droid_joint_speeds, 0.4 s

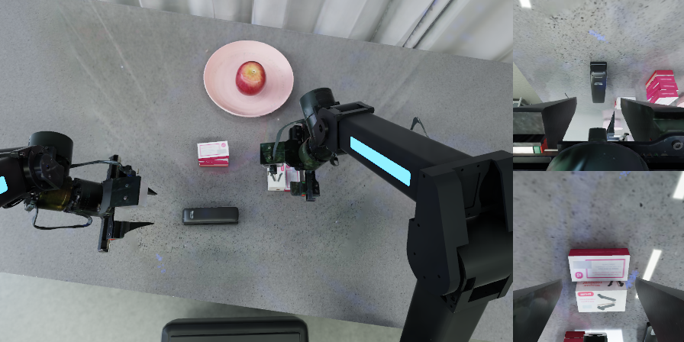R joints 14 127 82 -41 -10 -75, 387 -117 44, 0 21 -98, -100 1 0, 77. L joints 8 108 53 -41 44 101, 285 178 102, 2 -70 -72, 100 3 0, 56. Camera 150 7 715, 33 -6 -94, 0 -100 6

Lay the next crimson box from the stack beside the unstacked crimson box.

[0.22, -0.02, 0.10, 0.02, 0.09, 0.94, 0.09, 0.00, 0.00, 0.00, 0.00, 0.00, 0.00, 0.34]
